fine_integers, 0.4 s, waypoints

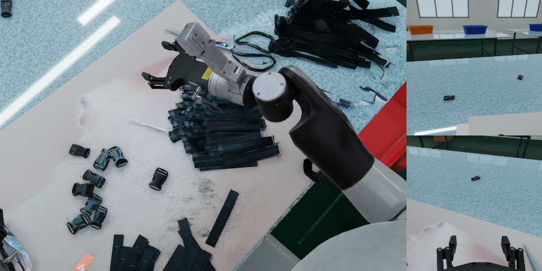R 538 -231 137, 91 22 -34, 24 -97 2, 69. L 561 221 147, 94 -16 -29, -16 -99 2, 69. Camera 179 30 985, 21 -23 -95, -74 -68 0
53827,-23098,13694,-24534,-3132,-17271,6940,56136,22128,14732,24256,-1843,18057,6940

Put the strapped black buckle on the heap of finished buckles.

41723,-27191,12443,-24983,-9526,-13257,6940,56136,22128,14732,24256,-1843,18057,6940
